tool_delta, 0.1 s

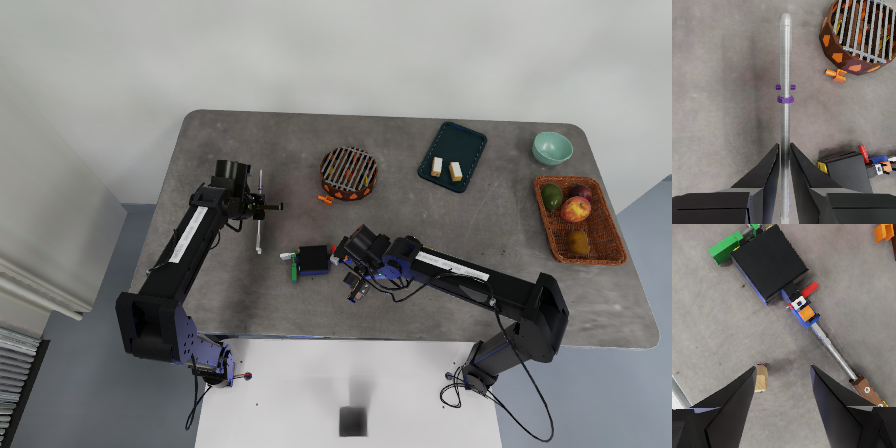R 73 862 353, -23 93 28, 53 -12 84, 46. L -178 802 496, 19 85 49, 98 -15 -13, 7. Camera 979, 2 87 49, 100 -2 0

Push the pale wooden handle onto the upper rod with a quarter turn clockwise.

R476482503513492500501 L500500500500500500493
